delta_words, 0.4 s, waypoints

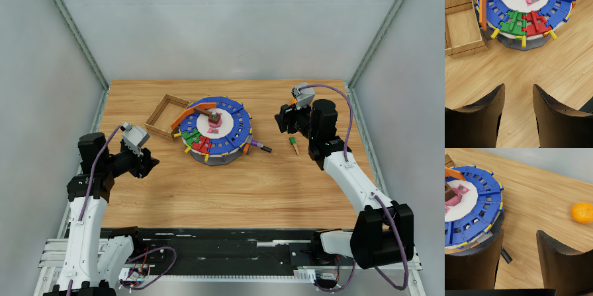R 190 717 545, -42 30 86, 90 1 43, 47. L -234 727 392, 58 47 67, 76 0 -65, 39. Camera 941, -2 86 50, 100 2 0

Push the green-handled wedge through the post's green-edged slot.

R right 54 down 8 near 6 tipnear 1 cw 10 tipright 1 open 1 L right 0 open 1
